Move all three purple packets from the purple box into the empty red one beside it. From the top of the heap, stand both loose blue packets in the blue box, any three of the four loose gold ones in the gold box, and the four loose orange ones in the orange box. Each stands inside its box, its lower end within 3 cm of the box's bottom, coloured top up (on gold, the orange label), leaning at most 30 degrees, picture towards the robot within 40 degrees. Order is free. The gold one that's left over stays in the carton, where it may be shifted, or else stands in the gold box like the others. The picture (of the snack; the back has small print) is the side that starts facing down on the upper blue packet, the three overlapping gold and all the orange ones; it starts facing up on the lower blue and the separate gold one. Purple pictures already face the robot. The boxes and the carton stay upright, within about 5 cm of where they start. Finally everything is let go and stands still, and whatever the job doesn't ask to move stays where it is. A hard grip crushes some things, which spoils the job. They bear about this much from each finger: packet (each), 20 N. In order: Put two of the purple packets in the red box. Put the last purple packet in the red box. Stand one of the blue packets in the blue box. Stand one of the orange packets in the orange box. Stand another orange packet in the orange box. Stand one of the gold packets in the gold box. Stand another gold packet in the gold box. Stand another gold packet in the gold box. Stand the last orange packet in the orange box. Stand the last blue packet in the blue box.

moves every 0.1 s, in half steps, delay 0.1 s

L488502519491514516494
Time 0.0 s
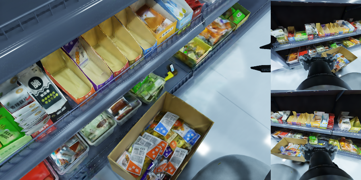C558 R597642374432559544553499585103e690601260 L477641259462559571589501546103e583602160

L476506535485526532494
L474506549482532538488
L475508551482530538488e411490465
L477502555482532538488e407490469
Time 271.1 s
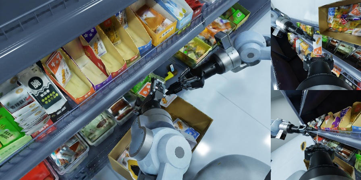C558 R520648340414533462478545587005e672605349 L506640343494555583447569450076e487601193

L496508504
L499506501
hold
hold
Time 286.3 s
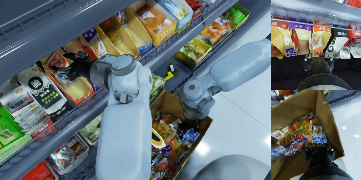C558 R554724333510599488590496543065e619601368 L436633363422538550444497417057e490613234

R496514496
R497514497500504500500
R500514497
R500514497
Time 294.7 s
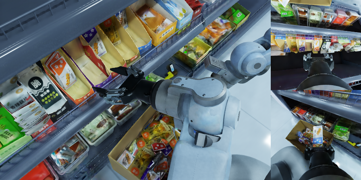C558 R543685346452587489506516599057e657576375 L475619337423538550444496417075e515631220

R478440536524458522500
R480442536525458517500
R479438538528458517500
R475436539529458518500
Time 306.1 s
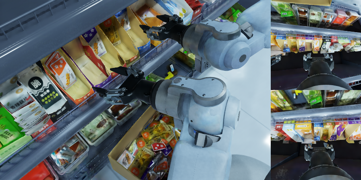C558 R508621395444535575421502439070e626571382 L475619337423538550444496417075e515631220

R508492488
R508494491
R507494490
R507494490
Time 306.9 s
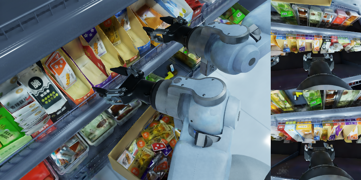C558 R511619391444535575421502439070e627571382 L475619337423538550444496417075e515631221

hold
L504508531497504494494
L508516559492508488494
L506514568492510488488
L505514566492510488488
L505518569491510486488e468478562
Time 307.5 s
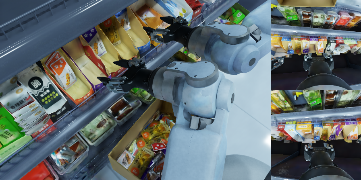C558 R511619391443535575421502439070e627571382 L477622347429546553439497421065e515631230

L505514566492508488488e455468559
L497510565492508490488
L503518571491510486488
L505516566492510488488e462462554
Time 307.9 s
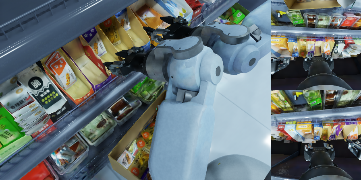C558 R511619391443535575421502439070e627571382 L480626361438556555433499426050e509626241

L492522563492506490488e447454544
L477528561494506495488
L482526543496504496488
L479532535497500497488e463464517
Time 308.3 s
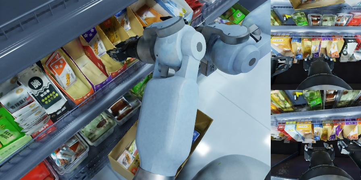C558 R511619391443535575421502439070e627571382 L479630373445563556429501429034e503619250

L475540542499500499488e454456518
L459542539497500503488
L462542533497500503488
L475528518497498500489e472470510
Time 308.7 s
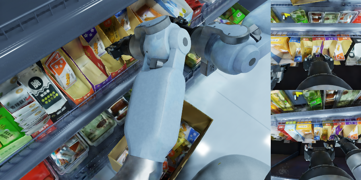C558 R511619391443535575421502439070e627571382 L474638381447563556428501430018e497613253

L481522515499498499491e469466510
L474516517500500503494
L479516511
L482518508
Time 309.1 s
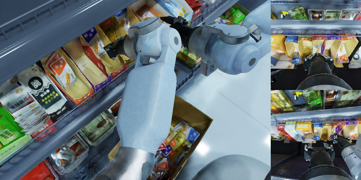C558 R511619391443535575421502439070e627571382 L471642385447564556429501430005e493609255

L484514512e483478509
L485516511e482474511
L486506506
L487506505
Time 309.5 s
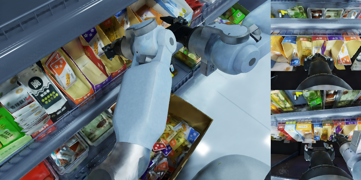C558 R511619391443535575421502439070e627571382 L469645387447564555429501430004e492606257

L490508505
L489510506
L490508508e490484508
L490508508e489482509
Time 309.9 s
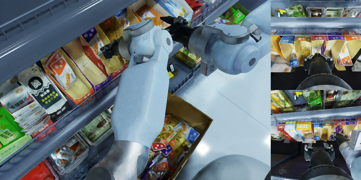C558 R511619391443535575421502439070e627571382 L468646388447564555429501430004e491605257

L489506506
L490506502
L494502500
hold
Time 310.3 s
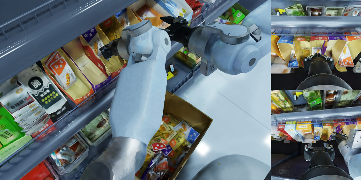C558 R511619391443535575421502439070e627571382 L466647389446564555429501430004e490603258

hold
hold
hold
L496504502
L495508506
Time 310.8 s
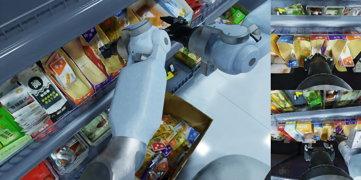C558 R511619391443535575421502439070e627571382 L466647389446564555429501430004e490603258

L492508506
L496504504
L496504504
L496506507
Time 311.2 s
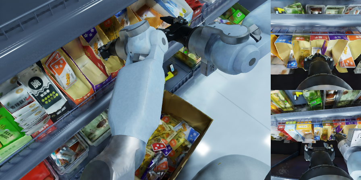C558 R511619391443535575421502439070e627571382 L465649390446564555429501430004e490603259

L495508509e495486509
L496504504e492484506
L493502505
L490502505
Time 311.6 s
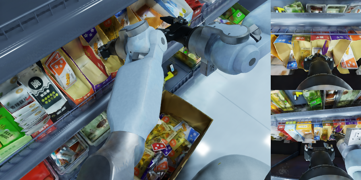C558 R511619391443535575421502439070e627571382 L465650392447564555429501430004e490601260

L492504503
L495498506
L495496509
L493494510
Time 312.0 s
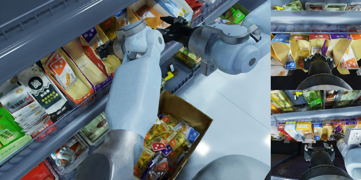C558 R511619391443535575421502439070e627571382 L463650392446564555429501430004e489600261

L493494510e493482510
L492494509e492482509
L490492508
L489494506
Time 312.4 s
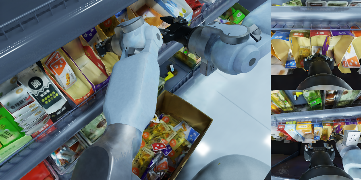C558 R511619391443535575421502439070e627571382 L461649394446564555429501430004e489598263

L493496507
L496496504
hold
hold
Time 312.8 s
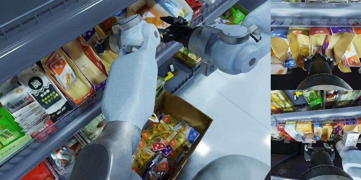C558 R511619391443535575421502439070e627571382 L460648395446564555429501430004e488597264

hold
L500500503
L497498506
L495496506501500501500
L495496506
L495496506503500503500
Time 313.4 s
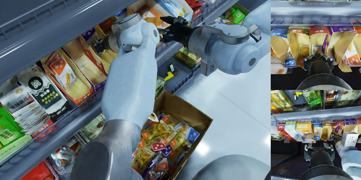C558 R511619391443535575421502439070e627571382 L460648396446564555429501430004e489597264

L495496506
L494498503502500504500
L493496505e493486505
L497498503e493486505
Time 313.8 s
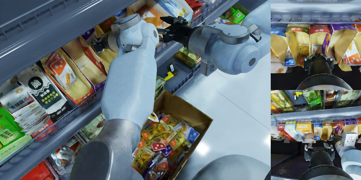C558 R511619391443535575421502439070e627571382 L459647397445562556429501430004e489597264

L496496502
L502494491
L508488485
L523474475
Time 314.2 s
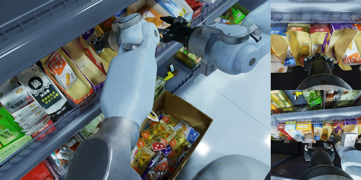C558 R511619391443535575421502439070e627571382 L459646397445561556429500430004e487595264

L534464469
L539458466
L542456465
L541458464
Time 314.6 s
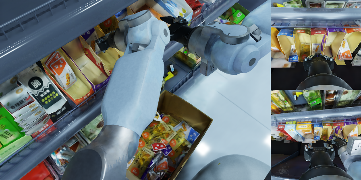C558 R511619391444535575421502439070e627571382 L464639390444561556429500429004e485595260

L542458465
L526474478
L512490492
L498502496
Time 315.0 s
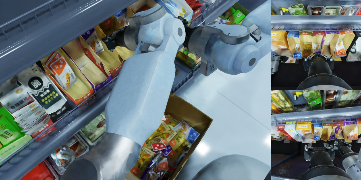C558 R511619391444535575421502439070e627571382 L471632386445561557428500430004e484595257

L498504496
L500502497
hold
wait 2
L517482481500500500540
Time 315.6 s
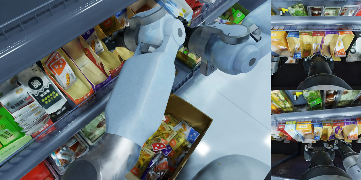C558 R511619391444535575421502439070e627571382 L471632385445561557429500430004e484596256

L535462462501500501540
L539458449506500503540
L534468442509498505540
L522482455506498505537
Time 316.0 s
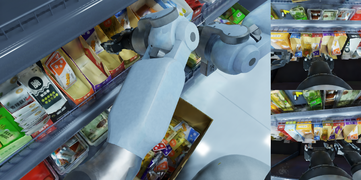C558 R511619391444535575421502439070e627571382 L475626377443559557430500429049e482596252

L520490454507500507525
L511490440512496511510
L511498443508496510500
L519498447506498508500
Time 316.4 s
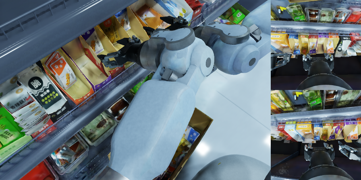C558 R511619391444535575421502439070e627571382 L477624366437552558432500427080e481599243

L513490447510498509500
L513498447509498508500
L511502470
L509500476503500503500
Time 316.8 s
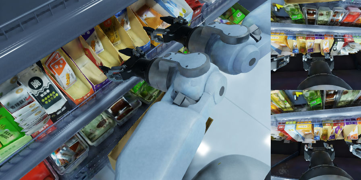C558 R511619391444535575421502439070e627571382 L479622356433545560433500425080e480601236

L504496474504498504500e512520475
L506500473504498504500e516526474
L509502478
L503498481503498503500
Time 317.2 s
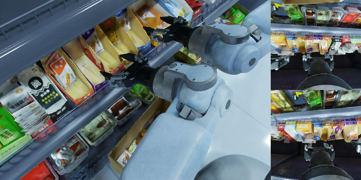C558 R511619391444535575421502439070e627571382 L480622351432541560434501425080e482604231

L501496487
L504500487e518524484
L504500487503500503500e520528481
L505502488
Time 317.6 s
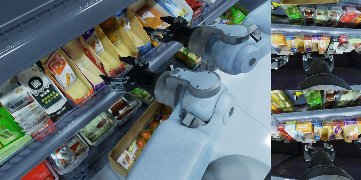C558 R511619391444535575421502439070e627571382 L480621348430539560435500424080e483606228

L507502493
L503498497e514516494
Le514516497
L504502501
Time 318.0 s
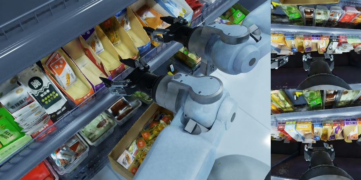C558 R511619391444535575421502439070e627571382 L480621346430538560435500424080e485608226

L503498503
L503498503
hold
hold
hold
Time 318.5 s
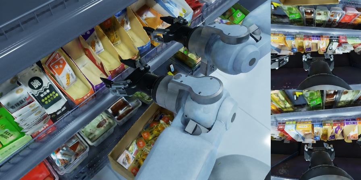C558 R511619391444535575421502439070e627571382 L480621346430538560435501424080e486609225

hold
hold
hold
hold
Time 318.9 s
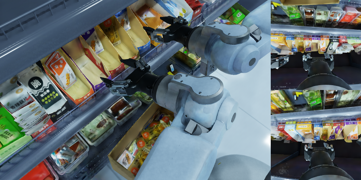C558 R511619391444535575421502439070e627571382 L480621346430538560435501424080e486609225

hold
hold
hold
hold
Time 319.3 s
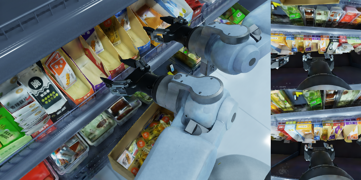C558 R511619391444535575421502439070e627571382 L480621346430538560435501424080e486609225

hold
hold
hold
hold
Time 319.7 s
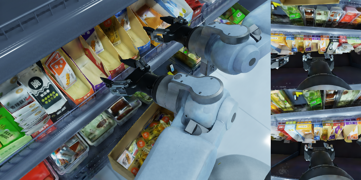C558 R511619391444535575421502439070e627571382 L480621346430538560435501424080e486609225

done
